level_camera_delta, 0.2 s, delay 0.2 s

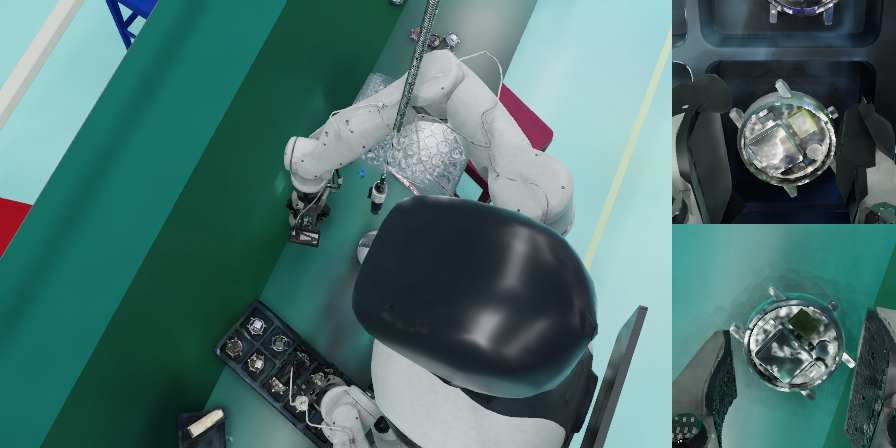R -70 1344 316, -7 93 -37, -98 0 19, 43. L -41 1341 -57, -29 93 24, 64 0 77, 37. Camera 1372, 0 97 23, 100 0 0

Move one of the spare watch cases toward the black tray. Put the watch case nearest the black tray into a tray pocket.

R499510500500500500482 L500512501500500499488
